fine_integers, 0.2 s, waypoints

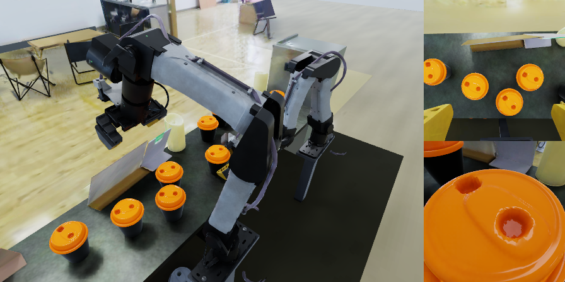R 213 60 41, 72 54 -44, 60 -80 0, 93. L 269 346 309, 45 -3 -89, 0 -100 3, 94. Camera -196 606 663, 51 -61 -61, -77 -64 0
21311,6037,4135,-22951,-7615,-14286,9314,26866,34608,30931,30270,105,7179,9399

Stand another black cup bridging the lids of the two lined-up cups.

21755,6325,3274,-22946,-8028,-14074,9388,26886,34609,30946,30267,105,7193,9400
